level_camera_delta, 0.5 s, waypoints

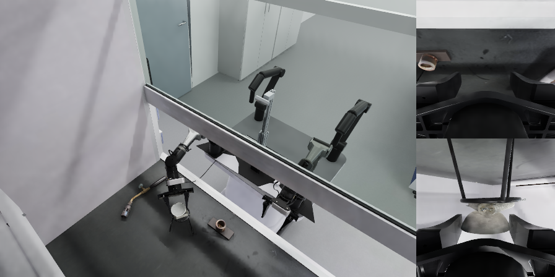R -132 996 594, 22 30 -93, 97 -2 23, 66. L 278 1002 537, -38 81 -44, 75 0 -66, 83. Camera 1155, 0 69 73, 100 0 0

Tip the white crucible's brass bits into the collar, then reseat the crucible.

R503502500499498501494 L500501501500501500501
